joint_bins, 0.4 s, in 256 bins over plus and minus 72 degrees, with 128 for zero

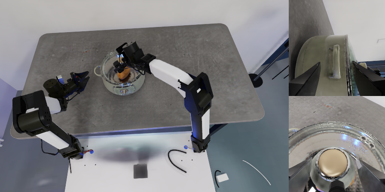R joints 42 111 94 -20 1 0, 423 65 181, 59 51 -63, 65 -76 0, 63. L joints 16 94 28 53 56 -70, 380 256 124, 75 -65 -16, 3 -20 98, 45. Camera -148 -31 867, 46 -1 -89, -5 -100 -1

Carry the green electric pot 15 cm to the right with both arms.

117 108 104 137 112 144 184 128 128 128 128 128 128 126
